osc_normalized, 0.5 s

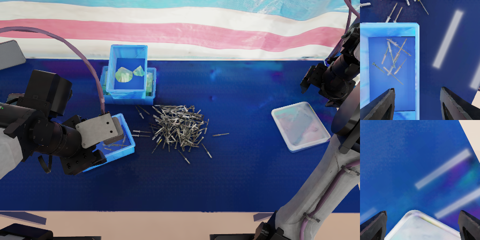R 392 -444 35, 8 -6 -100, -58 -81 0, 68. L 208 129 97, 14 -37 -92, -91 -41 2, 43. Camera 3 -16 690, 43 -6 -90, -2 -100 6

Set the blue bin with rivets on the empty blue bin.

[0.000, 0.000, 0.000, 0.000, 0.000, 0.000, -0.53, 0.000, -0.001, -0.007, -0.003, -0.002, 0.001, 0.04]
